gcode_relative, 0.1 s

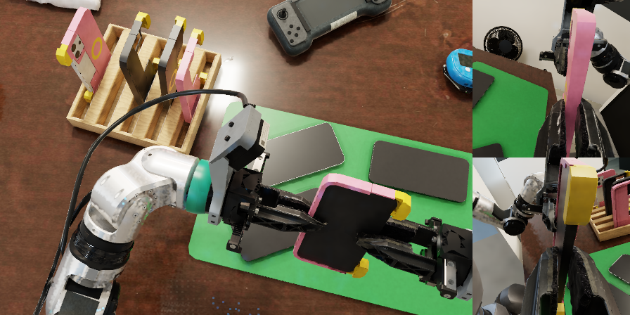R 230 -94 215, 8 100 0, 92 -8 -39, 7. L 233 -33 210, -7 -100 0, -92 7 39, 10. Camera 120 25 705, 31 7 -95, 22 -98 0

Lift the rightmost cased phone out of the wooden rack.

T1 G91 G1 X0.0 Y-0.1 Z-0.4 A0.0 B0.0 C0.0 S0.0
T2 G91 G1 X0.6 Y0.7 Z0.8 A-0.1 B-0.2 C0.1 S0.0
